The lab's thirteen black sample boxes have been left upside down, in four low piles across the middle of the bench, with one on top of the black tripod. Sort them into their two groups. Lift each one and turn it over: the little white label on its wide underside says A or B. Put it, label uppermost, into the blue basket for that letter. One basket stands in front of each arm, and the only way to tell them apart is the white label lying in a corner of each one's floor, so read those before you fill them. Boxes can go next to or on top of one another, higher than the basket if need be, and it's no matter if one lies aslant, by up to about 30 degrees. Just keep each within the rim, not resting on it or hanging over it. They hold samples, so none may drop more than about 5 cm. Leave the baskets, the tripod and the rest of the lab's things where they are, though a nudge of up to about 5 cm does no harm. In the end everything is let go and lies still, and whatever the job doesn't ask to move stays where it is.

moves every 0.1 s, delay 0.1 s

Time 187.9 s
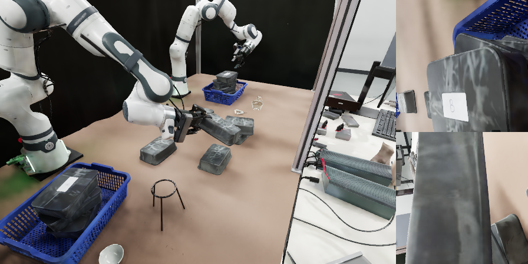C531 R511606453584535542461592499050e378502431 L570593662439553441541585534067e513504670

R502481511513502506490 L500461488504499501500
R503484510512502506490 L496476474503497502500
R505484509512503507490 L494488463502495502500
R506483510512503507490 L491497456501494502500
R507481511512503507490 L490503452501493501500
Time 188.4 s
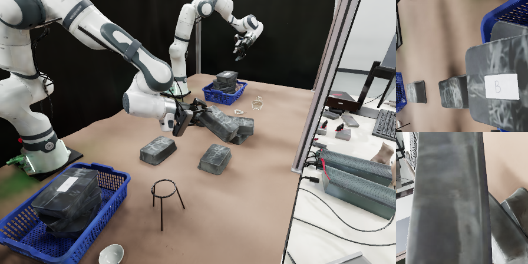C531 R511601457581537546452586516050e374499432 L568581651442553438537585537067e505498669

R509480511512503506490 L490505451502492500500
R510480510512503506490 L490504452502491500500
R511480510512503506490 L489502452502491500500
R511480510513503506490 L489502453501491500500
R511480510512503506490 L490502454501491500500
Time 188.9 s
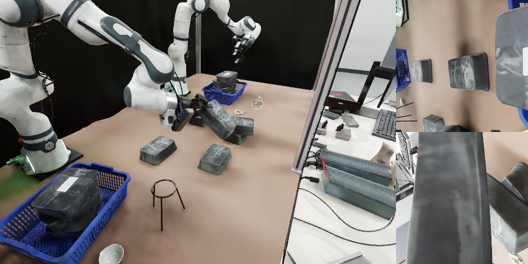C531 R511597461579537549446579528050e373498432 L565581635447552432532586540067e497494667

R511481510512503507490 L490502453501491499500
R511480510512504507490 L490502453502491499500
R512480510512504507490 L490502454502491499500
R512480510512504507490 L490501453501491499500
R511480510512503507490 L491501453501491499500
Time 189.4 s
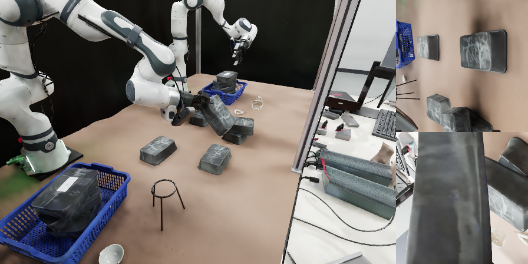C531 R512592464577537551439568541050e372498433 L561582617455551427527586543067e488491666

R511480510512503507490 L491501454501491499500
R511479510512503507490 L492501454501491499500
R511479510512504507490 L492500454501491499500
R511479510512504507490 L492500455502491499500
R511479510512504507490 L492500454502491499500
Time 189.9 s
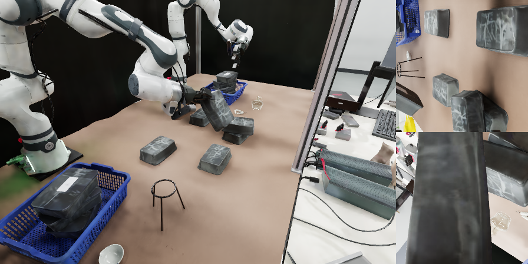C531 R513587468575538555434553553050e371497433 L557582598464550421521587545067e479488666

R511479511512504508490 L492499453501491499500
R512480510512504507490 L492499454501491499500
R512479510512504507490 L492499454501491499500
R512479510512503508490 L493499454501491499500
R511480510511503508490 L493499455501492499500
